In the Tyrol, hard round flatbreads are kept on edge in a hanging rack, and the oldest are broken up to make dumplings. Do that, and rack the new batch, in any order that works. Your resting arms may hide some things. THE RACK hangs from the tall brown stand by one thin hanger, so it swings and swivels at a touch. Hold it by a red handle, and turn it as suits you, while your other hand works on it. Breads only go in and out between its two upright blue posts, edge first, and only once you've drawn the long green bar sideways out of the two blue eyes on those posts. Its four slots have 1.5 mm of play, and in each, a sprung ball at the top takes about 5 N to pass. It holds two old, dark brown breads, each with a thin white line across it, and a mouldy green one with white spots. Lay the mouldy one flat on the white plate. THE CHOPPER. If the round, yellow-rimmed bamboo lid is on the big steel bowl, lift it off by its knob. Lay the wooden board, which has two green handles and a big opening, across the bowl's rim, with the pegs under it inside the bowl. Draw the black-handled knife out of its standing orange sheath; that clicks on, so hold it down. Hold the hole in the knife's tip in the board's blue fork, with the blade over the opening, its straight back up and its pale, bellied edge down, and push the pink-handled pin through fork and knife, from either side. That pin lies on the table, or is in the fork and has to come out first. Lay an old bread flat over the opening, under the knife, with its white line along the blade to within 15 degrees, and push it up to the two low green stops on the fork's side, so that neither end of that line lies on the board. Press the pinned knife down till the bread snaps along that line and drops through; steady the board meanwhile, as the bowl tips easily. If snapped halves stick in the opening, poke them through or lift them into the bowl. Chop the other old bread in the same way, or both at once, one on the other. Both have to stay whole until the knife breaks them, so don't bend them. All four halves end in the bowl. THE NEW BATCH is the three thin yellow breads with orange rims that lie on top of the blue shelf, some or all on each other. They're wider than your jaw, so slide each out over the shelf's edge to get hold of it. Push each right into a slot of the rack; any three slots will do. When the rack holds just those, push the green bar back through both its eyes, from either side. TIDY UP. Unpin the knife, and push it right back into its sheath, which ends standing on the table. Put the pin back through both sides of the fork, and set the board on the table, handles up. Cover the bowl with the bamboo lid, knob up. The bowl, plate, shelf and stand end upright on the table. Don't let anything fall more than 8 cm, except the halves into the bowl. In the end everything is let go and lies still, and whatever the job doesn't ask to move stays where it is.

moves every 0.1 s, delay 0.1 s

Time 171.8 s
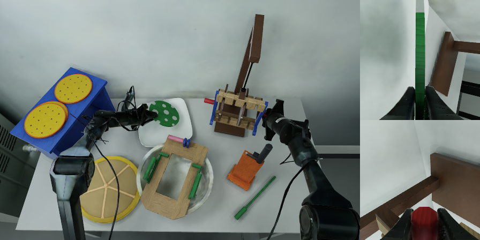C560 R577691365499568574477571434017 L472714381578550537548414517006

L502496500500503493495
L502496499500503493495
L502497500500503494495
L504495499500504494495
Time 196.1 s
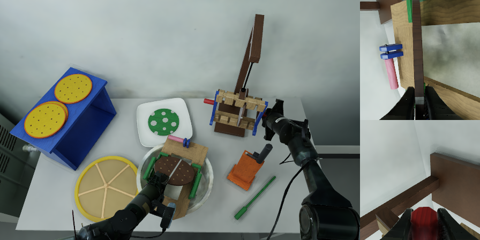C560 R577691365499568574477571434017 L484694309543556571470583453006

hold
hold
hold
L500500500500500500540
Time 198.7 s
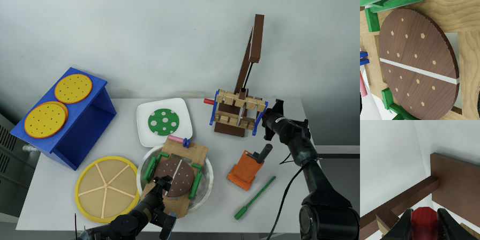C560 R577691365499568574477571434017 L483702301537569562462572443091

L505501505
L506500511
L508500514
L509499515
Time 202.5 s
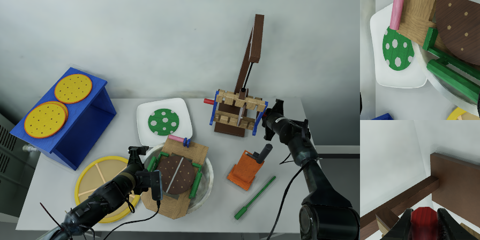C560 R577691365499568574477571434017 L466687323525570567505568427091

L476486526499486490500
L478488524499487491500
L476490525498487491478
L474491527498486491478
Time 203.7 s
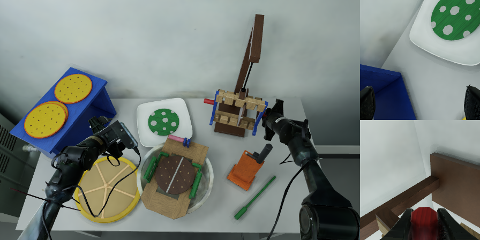C560 R577691365499568574477571434017 L441675347515568572556555437070

L467495526497488488500
L468496525497488489500
L467496525498489489500
L465496525498489488500
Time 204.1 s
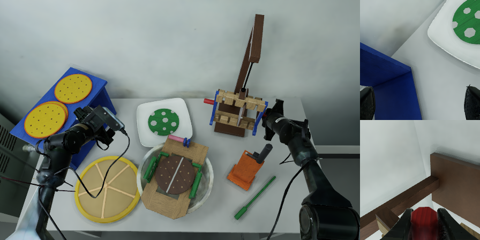C560 R577691365499568574477571434017 L432672355514567572570545444070

L466497525498489488500
L465497525498489487500
L464496525498489486500
L465497524499490486500
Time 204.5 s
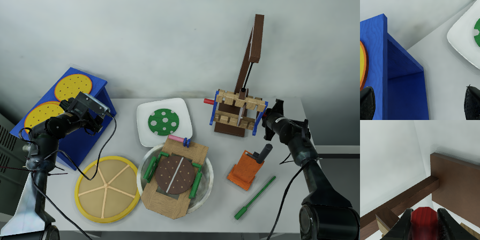C560 R577691365499568574477571434017 L421669363514566573581534453070

L464497524499490486500
L464497524499490486500
L465498523499491486500
L464499523500490485500
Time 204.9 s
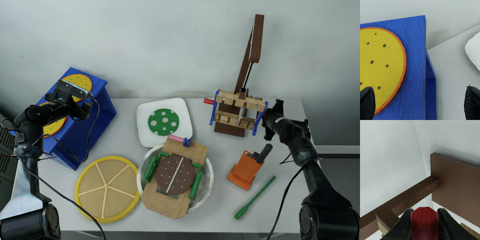C560 R577691365499568574477571434017 L410667371516564575590522462070

L463499524500490484500
L464499523500490485500
L463501523501490484500
L465502522501491484500
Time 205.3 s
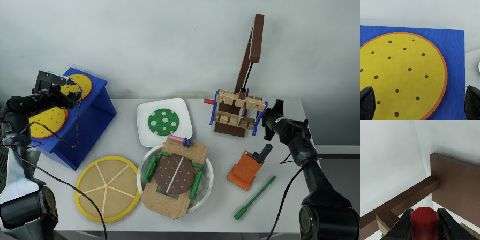C560 R577691365499568574477571434017 L400665379518561577595508471070

L468503521501492485500
L476504515500493489500
L481506513500494491500
L484508512500495492500
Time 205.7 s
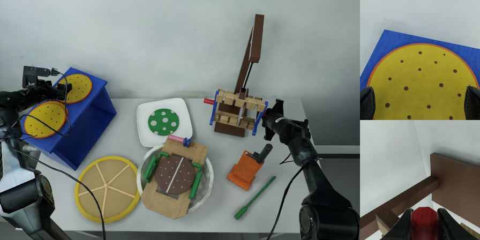C560 R577691365499568574477571434017 L392665386520558579598497478070

L484508511500496493500
L485509509500496494500
L487508508500497494500
L488507507500497495500
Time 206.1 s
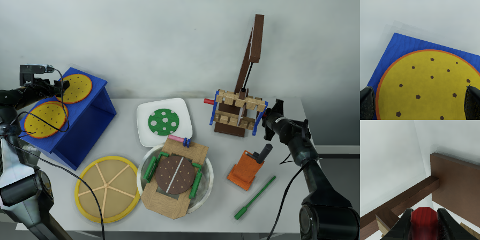C560 R577691365499568574477571434017 L389667389520556580598491481070

L489506507500497495500
L489507506500497495500
L489507506500497495500
L491506503500497496500
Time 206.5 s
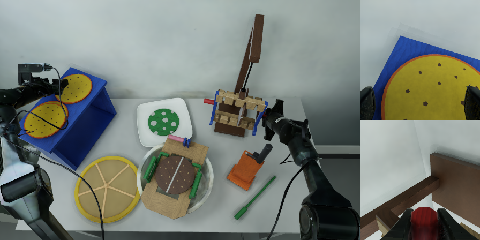C560 R577691365499568574477571434017 L387668391521555581598488483070

L493505502500498497500
L494504501
L494504500
L493505500
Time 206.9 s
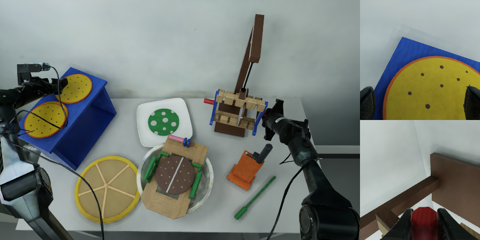C560 R577691365499568574477571434017 L387668392521555581598487483070

L493505500
L495505500
L497504500
L499502500
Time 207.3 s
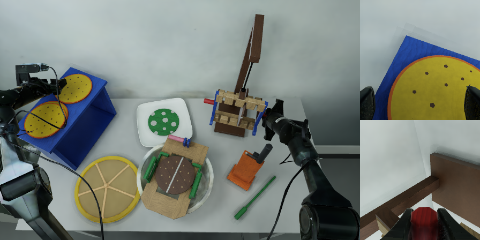C560 R577691365499568574477571434017 L386668392521555581598486484070

L499502501
hold
hold
hold
hold
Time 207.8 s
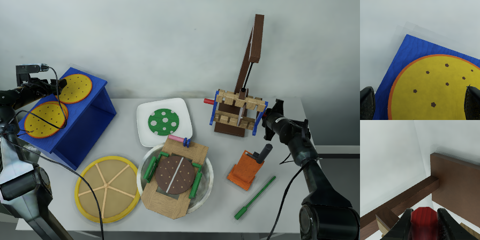C560 R577691365499568574477571434017 L386669392521555581598485484070

hold
L500504501498497501500
L501508503495494501500
L502514504492490500500
L505516505490487500500
L505516505491488500500
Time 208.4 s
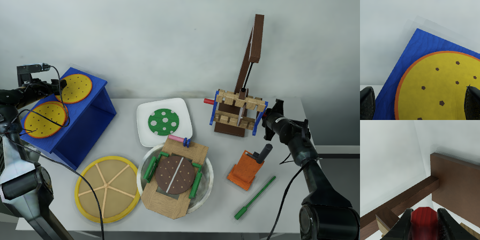C560 R577691365499568574477571434017 L385673392513560579599485495070

L504514504492489500500
L502513503495493501500
L501512502498496501500
L502507501
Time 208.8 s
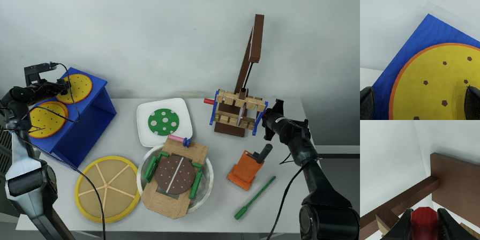C560 R577691365499568574477571434017 L385677393506566575599485506070

L502503501
L512501501
L522501501
L530501502
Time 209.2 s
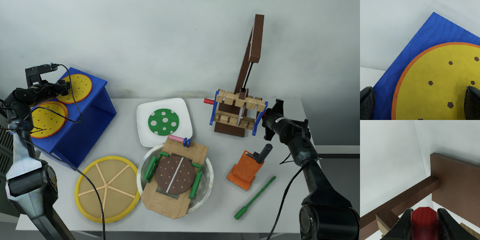C560 R577691365499568574477571434017 L386678394504565576599486507070

L535501502
L536501501
L535500501
L535500501
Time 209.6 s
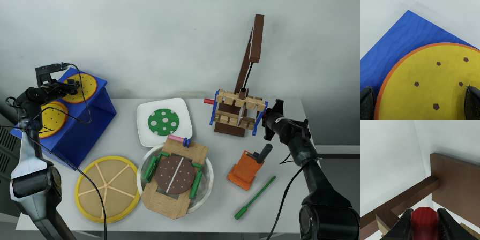C560 R577691365499568574477571434017 L395678395504565576599487507070

L534501501
L529500500
L525500499
L518500498
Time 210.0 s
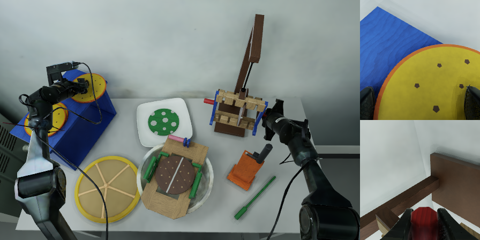C560 R577691365499568574477571434017 L403678395504565576599487507070

L512500498
L505490497
L501480497
L502474494501499496500
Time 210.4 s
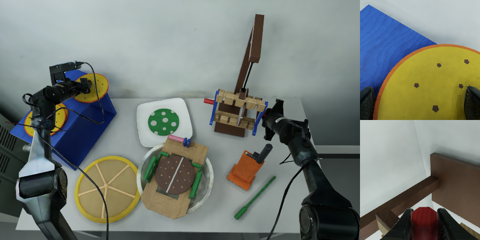C560 R577691365499568574477571434017 L404677395505565575599486506070

L504472491503496493500
L506476487506491488500
L511477483509488485500
L514479483512486483500
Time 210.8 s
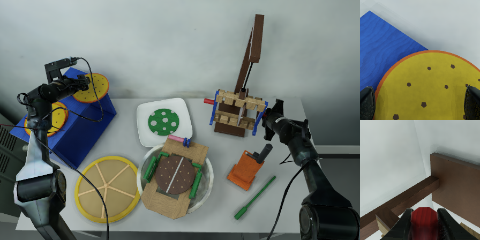C560 R577691365499568574477571434017 L406671391506563578596475513070

L516480484513486483500
L518482485513486483500
L519484484514487483500
L519486484514487483460
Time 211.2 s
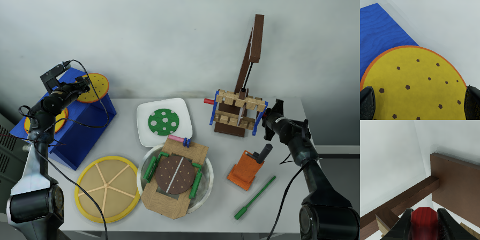C560 R577691365499568574477571434017 L410668386503553585586455525070

L519487484514487483460
L518489484514487484472
L518490484514487484491
L517491484512486485500
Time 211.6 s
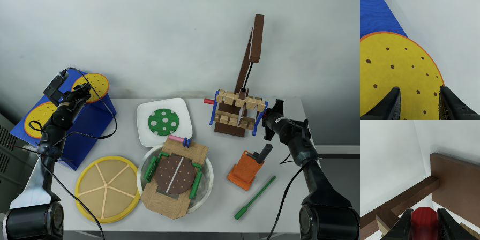C560 R577691365499568574477571434017 L415668381497541591571436531026

L512491489509491490500
L507490494505495496500
L504490498503499499500
L504491498
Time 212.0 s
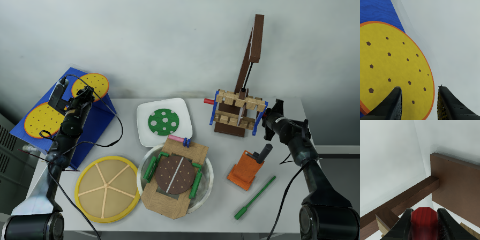C560 R577691365499568574477571434017 L417667379492536593562429533026

L505492498
L505492498
L504494499
L502497500
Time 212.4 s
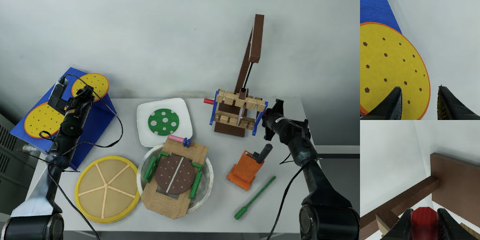C560 R577691365499568574477571434017 L418666378493535593562429532026

L501498500
hold
hold
hold
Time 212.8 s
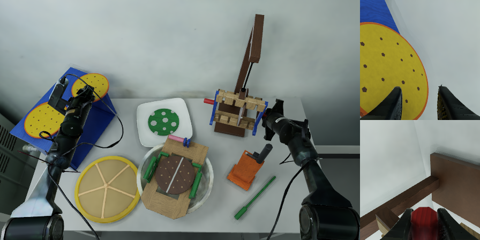C560 R577691365499568574477571434017 L418665378493535593563429531026

hold
L500495500503499499500
L501490499506497498500
L504494497509494495500
L506500495510491492500
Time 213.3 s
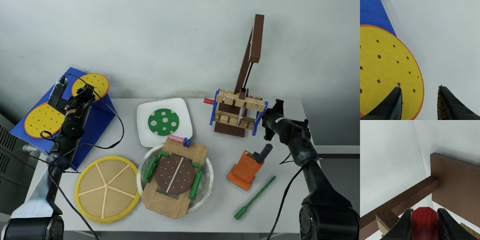C560 R577691365499568574477571434017 L419663378490529595559425530026

L509508493510489488500
L509511492510487487500
L508513492511487485500
L507514492512487485500
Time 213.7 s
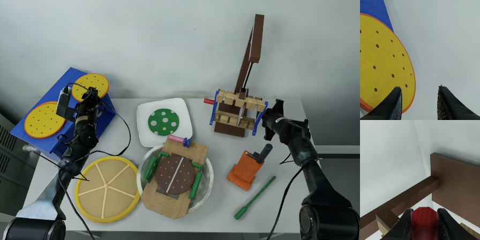C560 R577691365499568574477571434017 L423665376482522596546416528026

L506517494512488484500
L506521496512489484500
L506524497512490484500
L505525498512491484500
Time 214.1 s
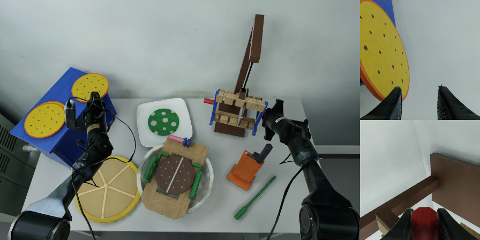C560 R577691365499568574477571434017 L425669373473512595527406519026

L503519499508494489500
L502518501508495490500
L501517502507495491500
L502518502507495490500
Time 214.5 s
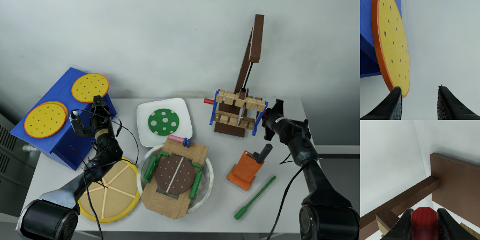C560 R577691365499568574477571434017 L427672373467505594513401510026

L501516502504497494500
L500514503503497495500
L499514505504497495500
L499514506504497495500
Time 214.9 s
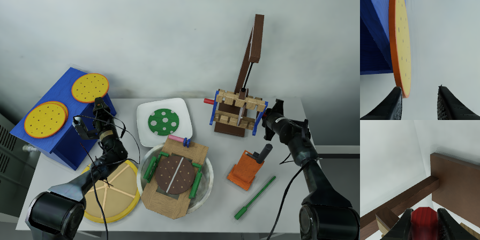C560 R577691365499568574477571434017 L427675374463502593506400505026

L499512508505498494500
L500509507504499495500
L500507505503499497500
L501505504
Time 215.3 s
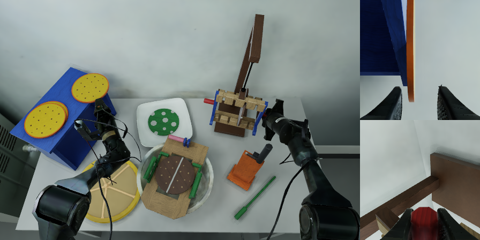C560 R577691365499568574477571434017 L426678375461500592500400500026

L502504503
L502504503
L501504503
L501504502
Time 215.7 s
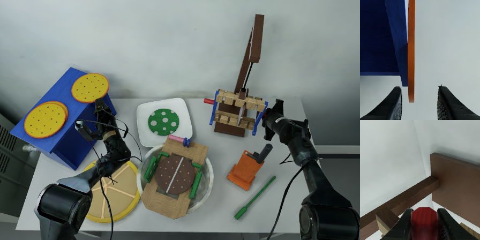C560 R577691365499568574477571434017 L426678375461500592500400500026

L501502501
hold
hold
hold
